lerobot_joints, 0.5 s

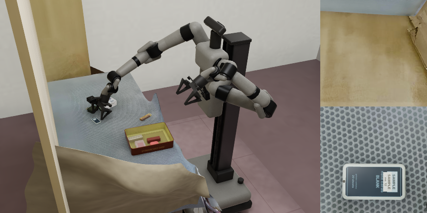R joints -56 19 -57 -43 59 37 -10, 620 -182 39, 47 19 -86, 38 -92 0, 85. L joints 52 71 126 -141 5 -66 -67, 279 261 358, 79 0 -62, -3 100 -4, 89. Camera 829 1504 1233, -28 -78 -56, -94 33 0
{"right_j1.pos": -55.9, "right_j2.pos": 18.5, "right_j3.pos": -57.3, "right_j4.pos": -43.5, "right_j5.pos": 58.5, "right_j6.pos": 36.5, "right_j7.pos": -9.6, "right_grip.pos": 94, "left_j1.pos": 52.3, "left_j2.pos": 70.7, "left_j3.pos": 126.3, "left_j4.pos": -141.1, "left_j5.pos": 5.1, "left_j6.pos": -66.5, "left_j7.pos": -67.3, "left_grip.pos": 99}

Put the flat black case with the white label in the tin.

{"right_j1.pos": -53.9, "right_j2.pos": 10.8, "right_j3.pos": -50.8, "right_j4.pos": -32.1, "right_j5.pos": 47.9, "right_j6.pos": 33.5, "right_j7.pos": -14.7, "right_grip.pos": 95, "left_j1.pos": 52.3, "left_j2.pos": 70.7, "left_j3.pos": 126.3, "left_j4.pos": -141.1, "left_j5.pos": 5.1, "left_j6.pos": -66.5, "left_j7.pos": -67.3, "left_grip.pos": 99}
